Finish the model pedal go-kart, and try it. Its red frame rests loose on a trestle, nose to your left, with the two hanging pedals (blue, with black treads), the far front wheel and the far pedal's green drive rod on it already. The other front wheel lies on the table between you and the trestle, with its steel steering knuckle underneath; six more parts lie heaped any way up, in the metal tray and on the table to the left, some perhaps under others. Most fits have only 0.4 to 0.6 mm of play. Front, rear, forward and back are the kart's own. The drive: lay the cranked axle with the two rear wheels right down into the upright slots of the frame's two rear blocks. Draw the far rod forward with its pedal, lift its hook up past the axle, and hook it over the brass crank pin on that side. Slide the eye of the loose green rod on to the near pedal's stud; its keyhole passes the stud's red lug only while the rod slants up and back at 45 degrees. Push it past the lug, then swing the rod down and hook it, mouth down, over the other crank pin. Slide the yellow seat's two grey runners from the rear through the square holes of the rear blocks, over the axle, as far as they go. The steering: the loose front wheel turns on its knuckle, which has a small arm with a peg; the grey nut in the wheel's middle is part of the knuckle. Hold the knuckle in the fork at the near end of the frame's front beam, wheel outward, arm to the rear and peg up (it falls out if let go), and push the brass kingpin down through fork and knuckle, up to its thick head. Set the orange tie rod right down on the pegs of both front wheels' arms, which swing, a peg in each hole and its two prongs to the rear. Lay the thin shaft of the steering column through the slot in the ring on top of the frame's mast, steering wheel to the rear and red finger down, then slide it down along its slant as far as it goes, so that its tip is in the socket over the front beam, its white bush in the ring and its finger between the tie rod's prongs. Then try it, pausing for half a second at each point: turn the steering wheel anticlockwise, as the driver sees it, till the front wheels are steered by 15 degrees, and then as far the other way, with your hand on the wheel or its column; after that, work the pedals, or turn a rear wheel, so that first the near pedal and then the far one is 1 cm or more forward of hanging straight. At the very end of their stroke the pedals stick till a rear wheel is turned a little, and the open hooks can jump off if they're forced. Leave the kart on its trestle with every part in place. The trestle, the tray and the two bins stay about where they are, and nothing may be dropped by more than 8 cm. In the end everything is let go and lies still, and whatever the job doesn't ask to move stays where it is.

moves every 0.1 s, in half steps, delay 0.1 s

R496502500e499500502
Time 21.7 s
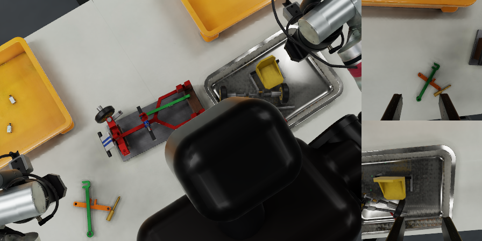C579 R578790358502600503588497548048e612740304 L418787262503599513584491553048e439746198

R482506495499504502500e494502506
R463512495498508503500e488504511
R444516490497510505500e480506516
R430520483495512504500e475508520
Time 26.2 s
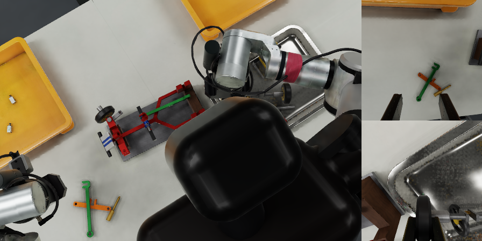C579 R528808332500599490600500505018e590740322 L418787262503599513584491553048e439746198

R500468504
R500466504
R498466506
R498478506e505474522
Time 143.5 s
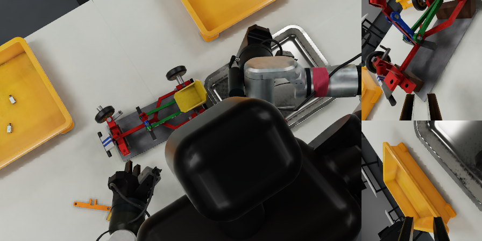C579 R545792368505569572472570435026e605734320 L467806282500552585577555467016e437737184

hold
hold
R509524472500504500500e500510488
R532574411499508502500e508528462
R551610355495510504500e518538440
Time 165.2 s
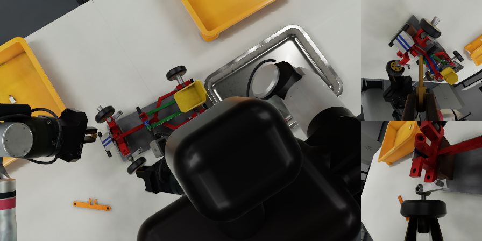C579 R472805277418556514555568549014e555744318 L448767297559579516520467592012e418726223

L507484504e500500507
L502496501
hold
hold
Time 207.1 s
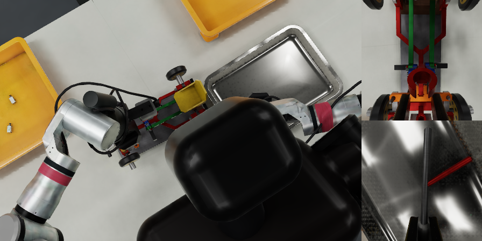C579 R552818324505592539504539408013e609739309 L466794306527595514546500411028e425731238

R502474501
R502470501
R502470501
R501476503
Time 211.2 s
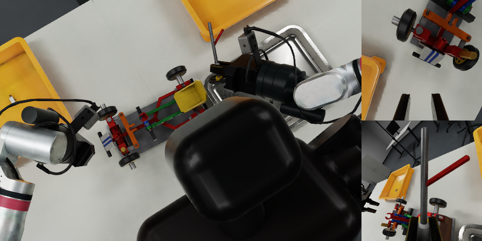C579 R518770340414540534552563558013e618701327 L436787292519598509580490441027e416723222

hold
R493500500499502502490e497506501
R471494500496508509490e487528506
R440486497492514519490e468554513
R414484485490516522490e446574520
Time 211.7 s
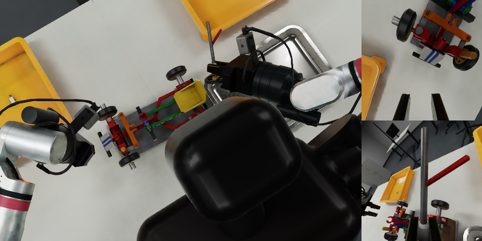C579 R513769340414535538551568553013e614707328 L436787292519598509580490441027e416723222

R398488470487516520490e422584525
R388494449486512515490e398584529
R386498426487506506490e377574528
R395502408491498496490e366558523
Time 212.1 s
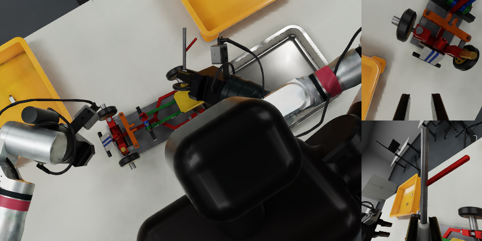C579 R492768331416532544550576541013e597721332 L436787292519598509580490441027e416723222

R410506399495490490490e368540517
R430506402499486487490e380524508
R453504422503488488490e405512503
R472502451504492491490e440504501
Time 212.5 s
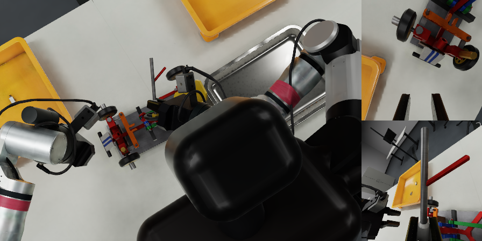C579 R479770315416539538554573543013e577728335 L436787292519598509580490441027e416723222

R487500480502496497490e474500500
R496498495
hold
hold
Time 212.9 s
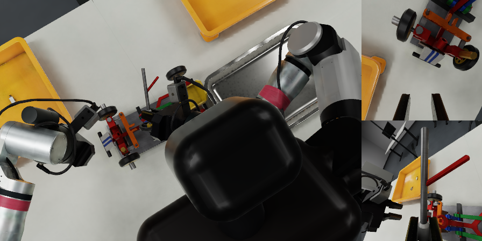C579 R477770310417541537555571545013e570728335 L436787292519598509580490441027e417725222

hold
L524496518507494490500e506510502
L587480561519476460500e522538507
L651448610529456426500e543568514
L669406633533442402500e564586515
L640374629529436393500e574586510
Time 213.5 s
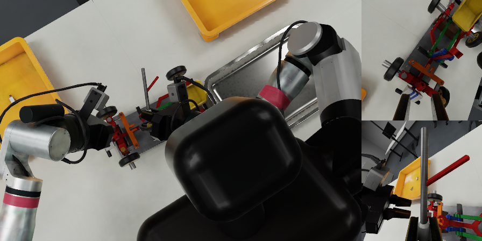C579 R477770310416541537554571545013e570728335 L457779307548582531584467458027e422732223

L587376601518444402500e571572505
L539414561509464434500e550546504
L513464525505486474500e522518502
L503492507502498494500
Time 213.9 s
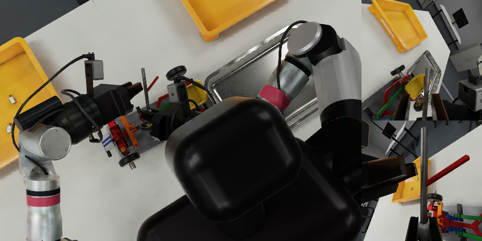C579 R477770310416541537554571545013e570728335 L472758325569542559564427477027e433744225

hold
hold
hold
hold
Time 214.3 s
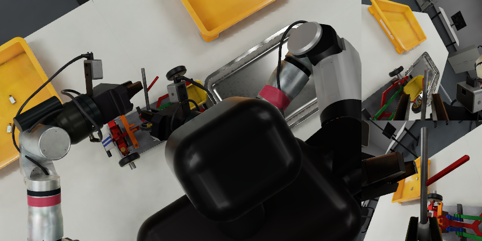C579 R477770310416541537554571545013e570728335 L472758325569541559564426477027e434744225

hold
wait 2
L506502502502500501495
L509504504503500502495
L514504504
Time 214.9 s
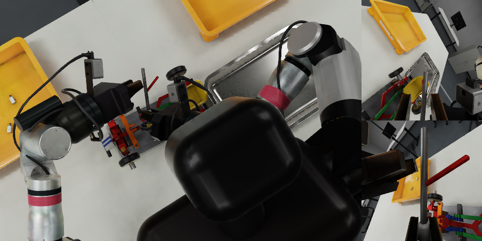C579 R477770310416541537554571545013e570728335 L473758326569541560564427476023e434745225

L514506504502502501500
L512506503
L509504504503502502495
L508504503503500502495
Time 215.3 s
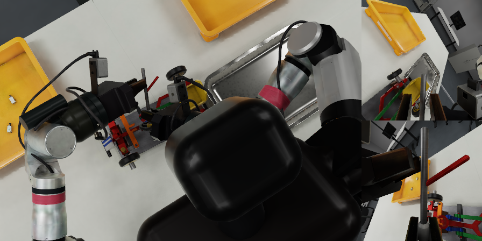C579 R477770310416541537554571545013e570728335 L475759326569541559565428474021e435745226

L508504503
L509504501502502501500
L509504501
L508504503
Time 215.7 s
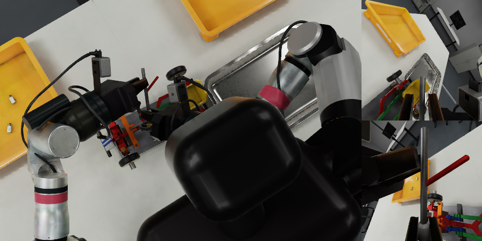C579 R477770310416541537554571545013e570728335 L476759327569540560565429472019e436746226

L508504503
L506504502
L506502502501500503500
L503502502
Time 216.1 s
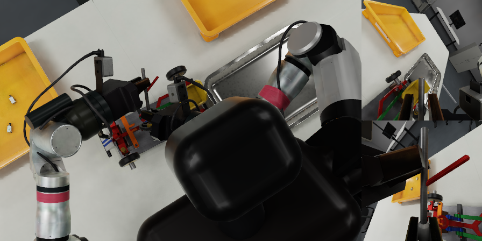C579 R477770310416541537554571545013e570728335 L477760328569541560566430472019e436746227

L506502502
L506502502
L506504502
L503502502
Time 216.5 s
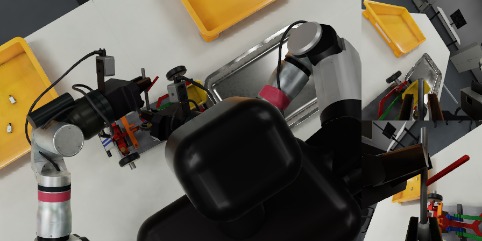C579 R477770310416541537554571545013e570728335 L478760328569541560566430472019e437746227

L505504503
L505504503
L506504502
L503502502500500500481
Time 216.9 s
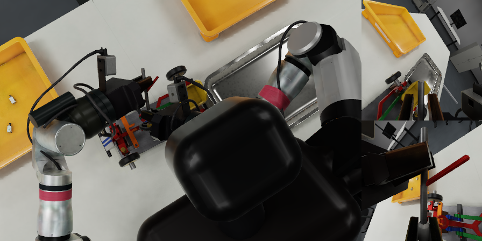C579 R477770310416541537554571545013e570728335 L479760329569541560566430472019e437746227

L502502501500500500481
L500502500500500500492
L501502498500500500493
L501502498500500500493
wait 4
R500500500500500500514
R500500500500500500507
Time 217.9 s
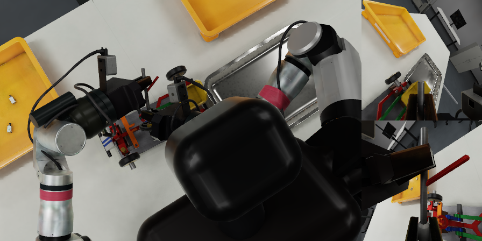C579 R477770310416541537554571545014e570728335 L479760329569541560566430472008e437747227

R500500500500500500505
hold
hold
hold
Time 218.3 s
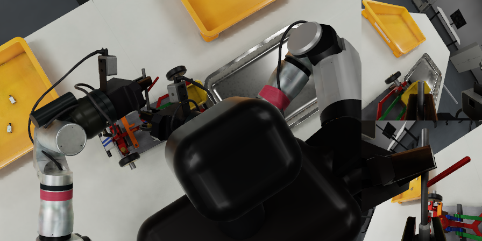C579 R477770310416541537554571545020e570728335 L479761328569541560566430472008e437747227

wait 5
R506498499
R509496497
R512496496
R512498496
R512498496
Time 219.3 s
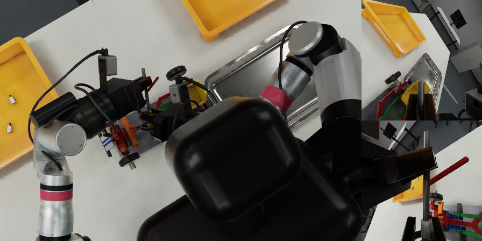C579 R478769309416541537554571545020e571728335 L479761328569541560566430472008e437747227

R511498498
R511500498
R510500499
R508500498
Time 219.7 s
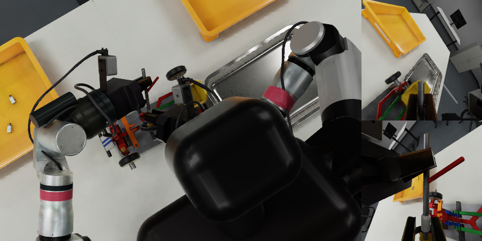C579 R480768309416541537554571545020e572728335 L479761328569541560566430472008e437747227

R508500498
R508500498
R508502498
R507500497
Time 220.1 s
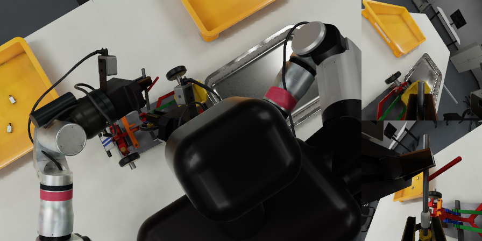C579 R481768308416540537554571545020e572728335 L479761328569541560566430472008e437747227

R508500498
R507500500
R507502500
R506502499
